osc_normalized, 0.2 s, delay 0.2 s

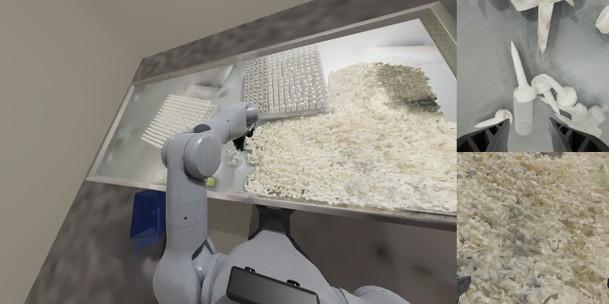R 250 -492 206, 69 42 -59, 51 -86 -1, 82. L 448 210 66, -19 37 -91, -89 -45 1, 25. Camera 182 -4 725, 32 34 -88, 12 -94 -32

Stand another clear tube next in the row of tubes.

[0.000, 0.000, 0.000, 0.000, 0.000, 0.000, -0.98, -0.004, 0.016, -0.039, -0.001, -0.003, -0.001, 0.43]
